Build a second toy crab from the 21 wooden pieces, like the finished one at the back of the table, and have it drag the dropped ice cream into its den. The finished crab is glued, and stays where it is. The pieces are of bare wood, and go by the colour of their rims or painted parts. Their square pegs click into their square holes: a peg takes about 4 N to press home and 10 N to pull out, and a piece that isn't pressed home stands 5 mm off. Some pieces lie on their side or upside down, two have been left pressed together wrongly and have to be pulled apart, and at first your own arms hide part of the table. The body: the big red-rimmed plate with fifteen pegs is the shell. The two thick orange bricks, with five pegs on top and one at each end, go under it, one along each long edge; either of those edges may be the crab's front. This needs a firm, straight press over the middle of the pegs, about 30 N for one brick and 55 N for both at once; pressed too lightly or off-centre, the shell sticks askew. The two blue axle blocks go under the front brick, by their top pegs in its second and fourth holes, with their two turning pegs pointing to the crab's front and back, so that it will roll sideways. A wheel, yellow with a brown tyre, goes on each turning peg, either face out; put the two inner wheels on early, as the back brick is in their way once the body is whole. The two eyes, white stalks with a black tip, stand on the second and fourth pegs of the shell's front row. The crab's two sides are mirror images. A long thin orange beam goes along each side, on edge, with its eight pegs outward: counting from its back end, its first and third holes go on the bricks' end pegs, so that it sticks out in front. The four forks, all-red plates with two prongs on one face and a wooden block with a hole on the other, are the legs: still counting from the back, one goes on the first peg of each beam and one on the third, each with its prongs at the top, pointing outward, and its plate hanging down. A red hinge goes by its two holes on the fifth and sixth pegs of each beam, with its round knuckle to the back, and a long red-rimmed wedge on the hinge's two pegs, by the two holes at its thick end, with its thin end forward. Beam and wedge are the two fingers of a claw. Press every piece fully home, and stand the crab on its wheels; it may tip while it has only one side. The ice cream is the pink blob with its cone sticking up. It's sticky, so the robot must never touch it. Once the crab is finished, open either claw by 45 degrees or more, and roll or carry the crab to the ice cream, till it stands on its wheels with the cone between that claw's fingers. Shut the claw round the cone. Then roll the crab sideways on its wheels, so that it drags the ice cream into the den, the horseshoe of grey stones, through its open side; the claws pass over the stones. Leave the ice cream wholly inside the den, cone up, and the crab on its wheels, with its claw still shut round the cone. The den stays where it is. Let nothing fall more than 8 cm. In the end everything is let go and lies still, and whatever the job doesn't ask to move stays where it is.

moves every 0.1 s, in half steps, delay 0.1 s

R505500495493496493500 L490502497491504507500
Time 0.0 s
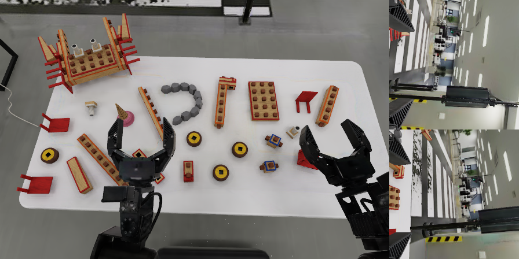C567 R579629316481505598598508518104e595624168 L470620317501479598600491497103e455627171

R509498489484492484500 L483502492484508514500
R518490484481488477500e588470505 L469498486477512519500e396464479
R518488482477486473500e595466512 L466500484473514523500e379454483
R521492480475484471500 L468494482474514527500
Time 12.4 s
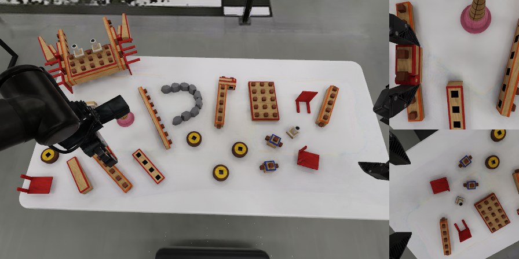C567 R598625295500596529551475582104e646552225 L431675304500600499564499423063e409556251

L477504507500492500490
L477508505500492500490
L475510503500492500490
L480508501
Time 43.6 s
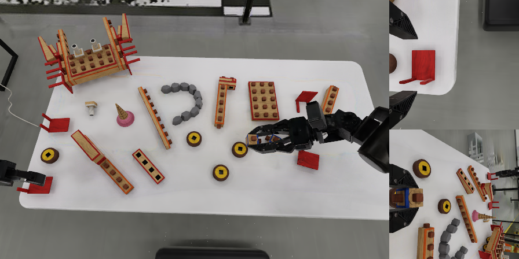C567 R542665311414551503504500600031e626586246 L379672282499600500400499500085e397548233

hold
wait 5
R482504484
R464506467
R450510447
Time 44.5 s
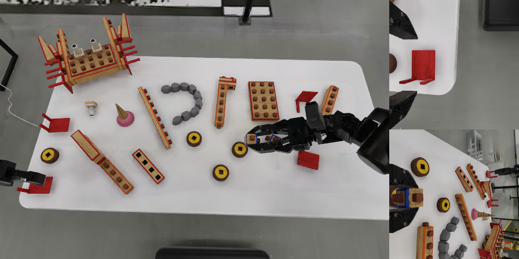C567 R539665311414551505505500600031e626586246 L379672282499600500400499500085e397548233

R448512445500496498490
R454512450
R454508452
R457510454
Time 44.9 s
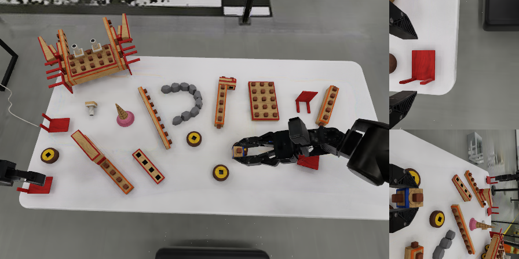C567 R530667302414551504504499600031e627586245 L379672282499600500400499500085e397548233

R459510457
R470508468
R477510473
R483516478498498498490
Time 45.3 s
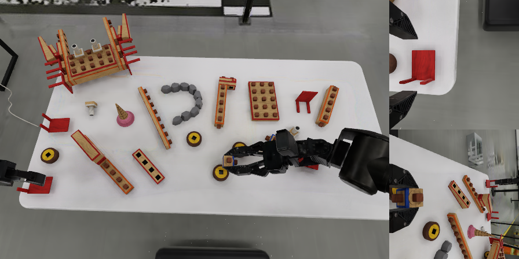C567 R523668295414551504504499600031e627587244 L379672282499600500400499500085e397548233

R484518480
R486512484e497514494
R490512487e499514494
R491506491
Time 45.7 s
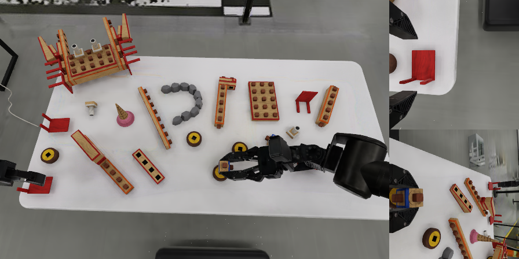C567 R520671292415552503504500600031e626588244 L379672282499600500400499500085e397548233

R497508496
R498512498
R498514498
R498508498
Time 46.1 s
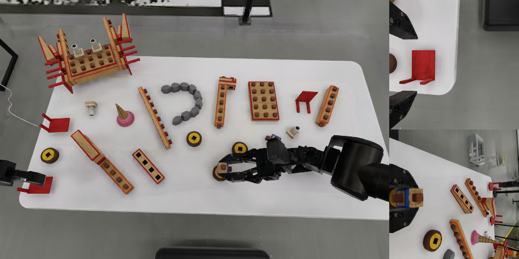C567 R519673292415552503504500600031e625590244 L379672282499600500400499500085e397548233

R500504498
hold
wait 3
R500506496
R503512492500496498490
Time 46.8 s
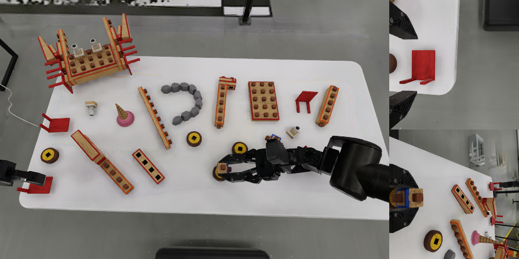C567 R519673292415552503504500600031e625591244 L379672282499600500400499500085e397548233

R503512494
R500508498
R500508500
R502508498
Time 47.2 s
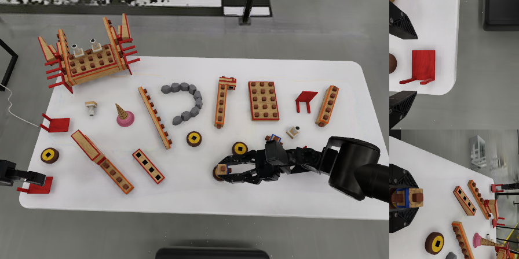C567 R519675291415552502502500600031e624591244 L379672282499600500400499500085e397548233

R502510498
R500508500
R498506500
hold
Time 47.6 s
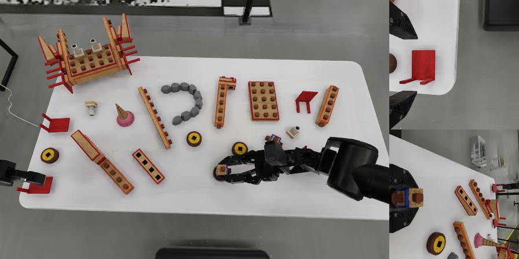C567 R519676291415553502502500600031e623592244 L379672282499600500400499500085e397548233

hold
hold
R502506498
R502510498
R504516497
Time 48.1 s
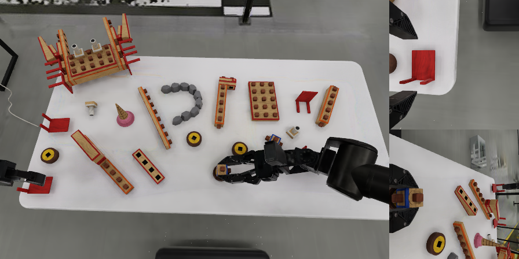C567 R519677291415552502502500600031e623592244 L379672282499600500400499500085e397548233

R507520493498500498490
R509520491
R509522491497500496490
R509522491497500496490
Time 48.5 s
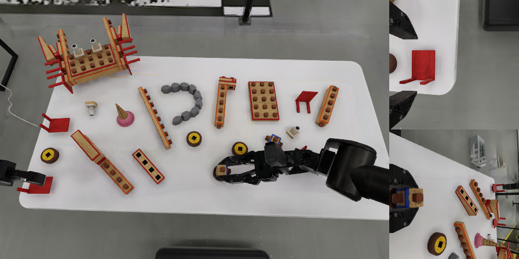C567 R519678291414552502502499600031e622593244 L379672282499600500400499500085e397548233

R509522491
R503510494
R498500500500500498490
R500500500500500498515
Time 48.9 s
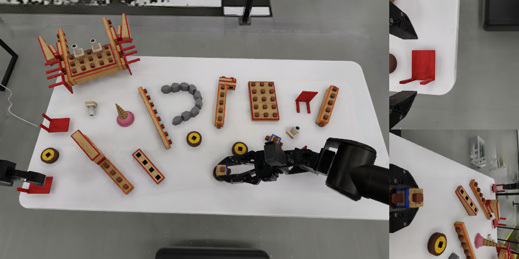C567 R519678291415552502502500600031e622593244 L379672282499600500400499500085e397548233

R500502500500500500515
R500502500500500500513
R500500500500500500506
hold
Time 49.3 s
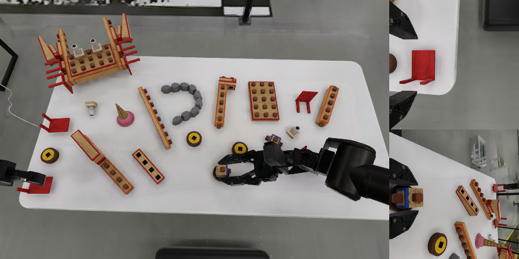C567 R519678291415552502502500600044e622593244 L379672282499600500400499500085e397548233

hold
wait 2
R530482500
R559464499
R546474504
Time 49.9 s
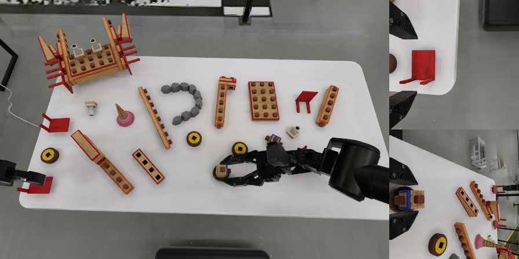C567 R523676291415552501501500600045e624592244 L379672282499600500400499500085e397548233

R512488501
R496496498
hold
hold
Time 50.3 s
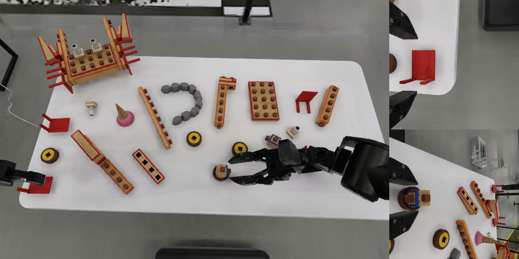C567 R527673291415553502502500600045e628589242 L379672282499600500400499500085e397549233

hold
L500526502
L500546502
L499542496
L499534496
L500530500
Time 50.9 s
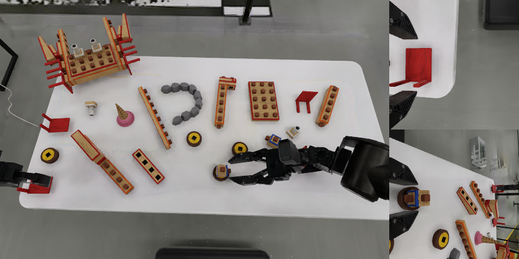C567 R527673291415552502502500600045e628589242 L379679282499600500400499500085e399552237

L500528498
L500522500
L500518500
L500516500
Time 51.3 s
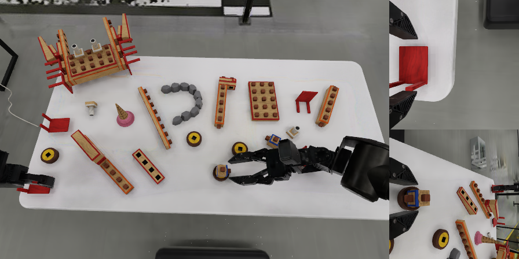C567 R527673291415552502502500600045e628589242 L379684282499600500400499500085e400554239

L500514500
L502514502
L502514502
L500508500500500498460
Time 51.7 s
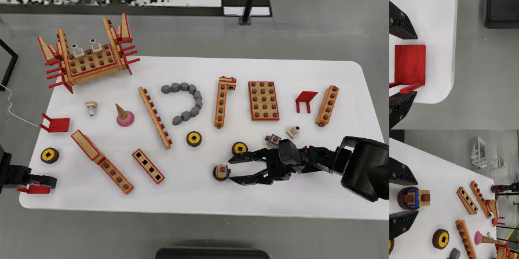C567 R527673291415552502502500600045e628589242 L379687282499600500400499500085e401556241

L500504500500500498460
L498500502500500500460
L500500500500500500460
L500500500500500500460
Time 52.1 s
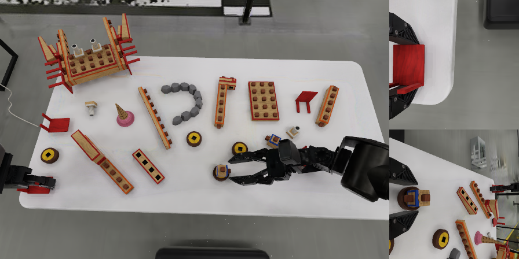C567 R527673291415552502502500600045e628589242 L379687282500600500400500500065e401557241

L500500500500500500460
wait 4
R498470502506498499500 L506482501500506500490
R496440503510494497500 L510462501500512500490
R491442511523488495500 L521464507502524500490
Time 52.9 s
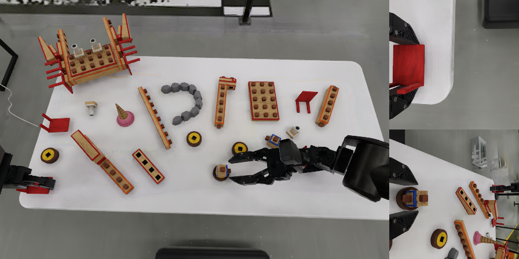C567 R526670291415553502501498600045e629587242 L380685282500600499400500503065e401555240

R488460515533482492500 L531476508502536500490
R486474514533480490500 L540482505500540498490
R488480515533480490500 L538480505500540498490
R486486514533480490507 L537480507500540500490
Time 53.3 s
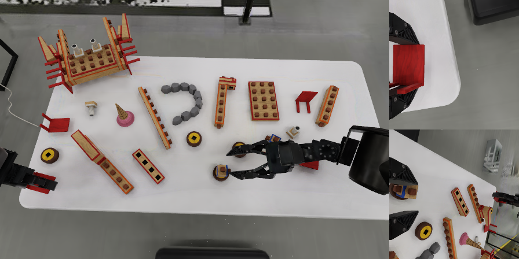C567 R525663294418558504488477596045e630582243 L385680283499600500404499528065e400549238

R484490512533480492507 L537482507500538500490
R484492512533478492506e493502509 L537482507500540498490
R485496510532478490500e491502509 L534480504500540498490
R484494514532480490507 L534480502500540500490
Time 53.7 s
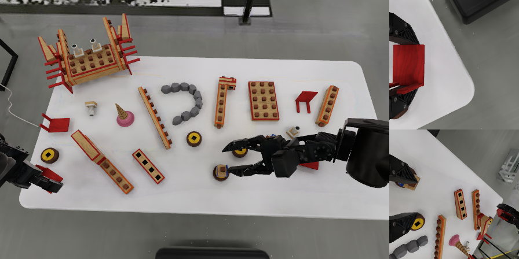C567 R522661296422562506471456585051e629581246 L392677284500600500416500555065e401544238

R484494514532478490506 L536482504500540500490
R484496514532478490500 L536482504500540500490e504480497
R486500514532478490500 L534480502500538500490e502480496
R486500512532476488500 L538480503500538500490
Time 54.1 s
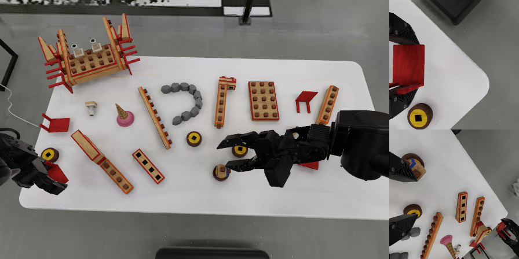C567 R519661299426566509455441567056e626579249 L399673285499600501435499576065e402539238

R486500514530476488500 L536480504500540500490
R484502514530476488506 L534482504500540500490
R486506514530476488506 L532482502500538500490
R486508512528474487505 L534480502498538500490
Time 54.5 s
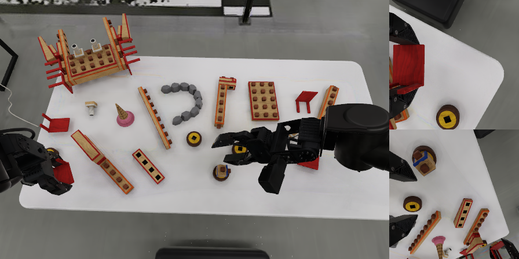C567 R517661302430571512440433544059e623578252 L406670286500600501460499592065e404535239

R486508514528474487500 L534480504500540500490
R486510514528474487506e478502515 L532482506500540500490
R486512514528474487506e478504515 L532484502500540500490
R486512514526474487506 L532484504500540500490
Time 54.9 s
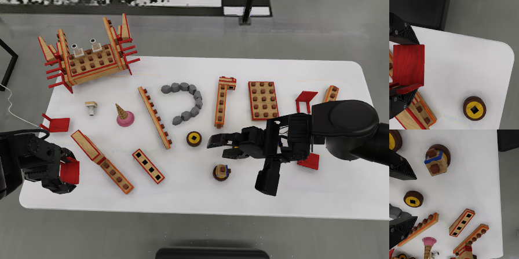C567 R515664305435575513427434518064e618577256 L413666287500600501488499599065e407530240

R484512514526474487500 L532484502500540500490
R486514514526474487500 L532484504500538500490
R486514512526472485500 L532484502500538500490
R486514514526472485500 L532480504500540502490
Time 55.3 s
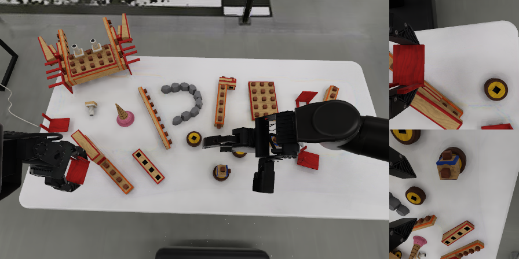C567 R512666308440578516420440491068e612576260 L419663287500600501517499599065e410526242

R486512514524472485500 L532478504500540502490
R488514513524470485500 L533486506500540500490
R486514514524470485500 L533498506500538500490
R488516513522472485505 L534524504500538500490
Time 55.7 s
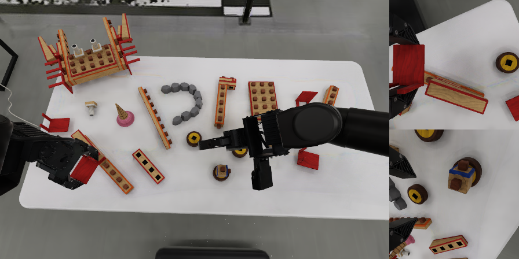C567 R509669311445581518419453464068e606573264 L426661288500600501544499590065e414524244

R486514512522470485505 L534546504500540500490
R488514513520472484500 L528562502498532500490
R491510511518476486500 L520562502498524500490
R493508509513482490500 L514554500500516500490e536530547
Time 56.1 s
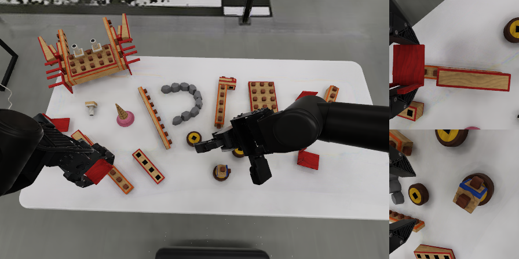C567 R507672314450584520424469443073e599571267 L432670289500600501565499576065e418528251

R491510509515480490500 L508544501500508500490e539520541
R491512509518478488500e477504505 L498536498
R491510507513482490500 L494530497
R489508509513482490500 L500514500
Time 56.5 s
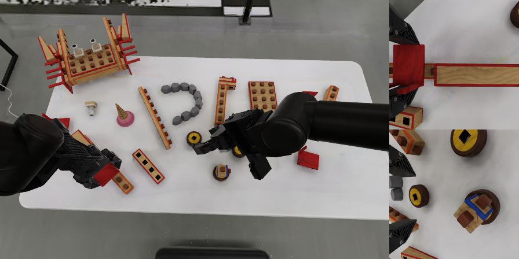C567 R506674316454586523431482430073e594570269 L433678289500600500569500572065e423533258

R487508508516478488500 L502504502e526496515
R491510507513480490500 L501500504e530492518
R495512505511486493500 L496500501
R497514506509488493500 L494502499
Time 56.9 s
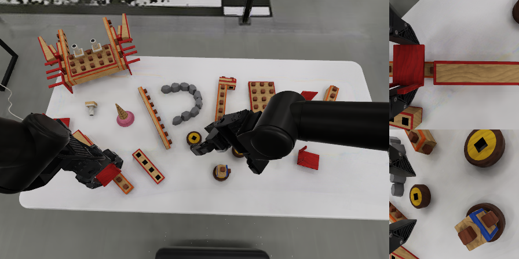C567 R504675318457587525440494420073e589569270 L434679289501600501569499572065e426534260

R496514503509488495500
R496510503507492495500e496518498 Le519496510
R498506500e500518496 Le519494510
R492500497
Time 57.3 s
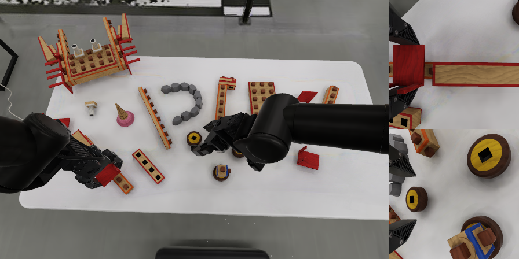C567 R504678319459587527446501416073e587571270 L434679289500600501569499572065e427534261

hold
hold
hold
hold
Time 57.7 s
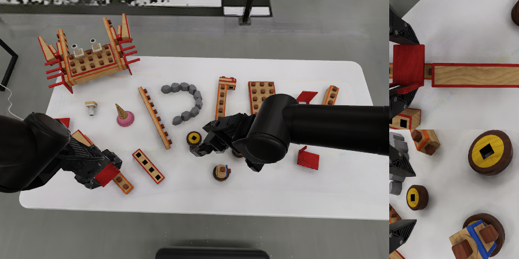C567 R503678319459587527446500416073e587572270 L433679289500600500569500572065e428534261

hold
hold
hold
L502500498496500498490
L502502496495498495490
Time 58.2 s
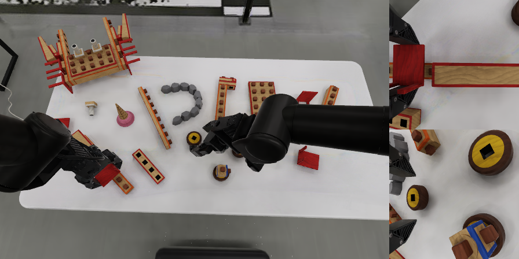C567 R503678319459587527446500416073e587572270 L433679289501600500569500572065e428534262

L500504500
L502506498
L502506500
L502506500e515504510
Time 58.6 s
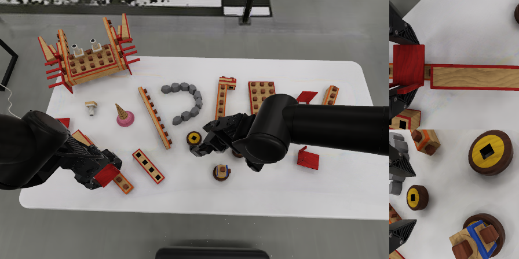C567 R503678319459587527446500416073e587572270 L433680289502600498569500573065e428535262

L504506500e517502510
L500506498
L500506498
L502506500
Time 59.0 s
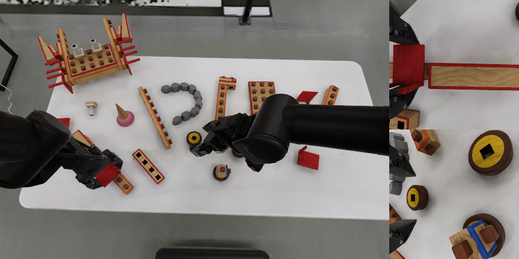C567 R503678319459587527446500416073e587572270 L433681289502600499569500573065e430535263

L502504500
hold
hold
hold
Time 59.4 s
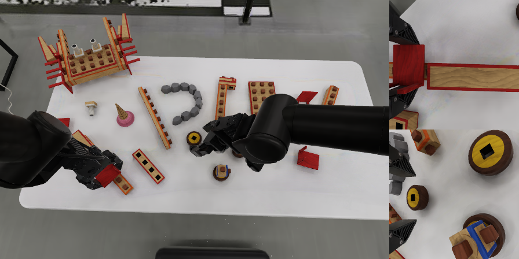C567 R503678319459587527446500416073e587572270 L433682289502600498569500573065e430536263

hold
L502504498
L500510498
L499512494498500500490
L497512490
L497510490
L499506492
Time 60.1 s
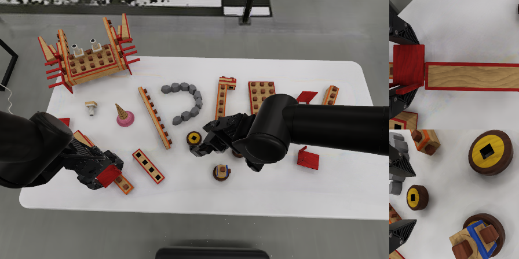C567 R503678319459587527446500416073e587572270 L433683289502600498569500573065e430537264

L499502496
L500496502
L500498502500500500515
L500498502500500498515e510496503
L498498500500500500514e510496503
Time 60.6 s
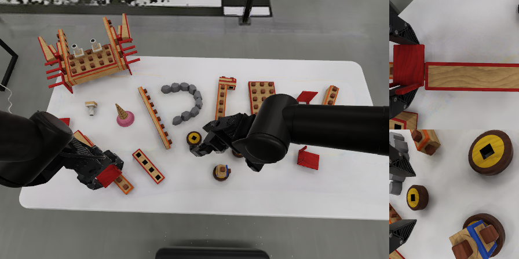C567 R503678319459587527446500416073e587572270 L434683289503600498569500573070e430537264

L494500499500500502506
L496500498
hold
hold
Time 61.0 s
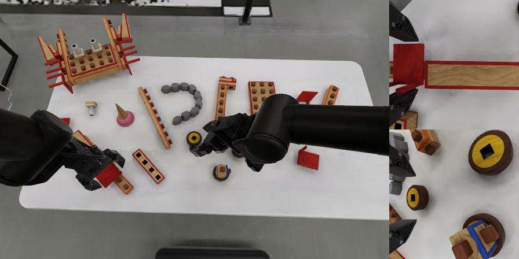C567 R503678319459587527446500416073e587572270 L434683289503600498569500572080e431537264

hold
L498466500
L498432502
L499446508
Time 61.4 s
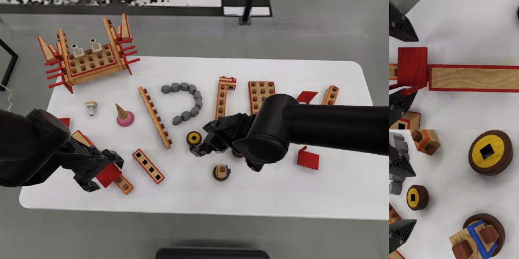C567 R503678319459587527446500416073e587572270 L433679288503600497569501573080e431535263

L499480506
hold
hold
hold
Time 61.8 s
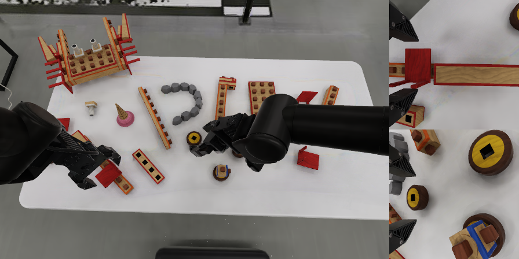C567 R503678319459587527446500416073e587572270 L433675289503600498569500573080e431530261

R495510505500498502500
R489518509500496502500
R489522509500496500500
R491520505
R493516505500496500500
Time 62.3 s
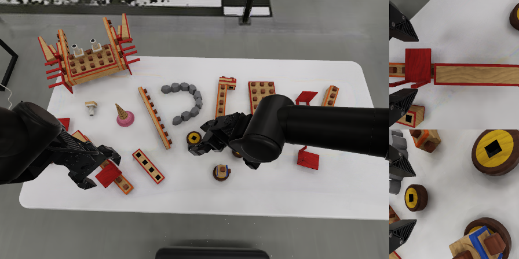C567 R501680320457586526447500415073e584574270 L433675289503600498569500573080e431530261

R494514503
R495512505e497524494
R494514503e497526494
R492510501
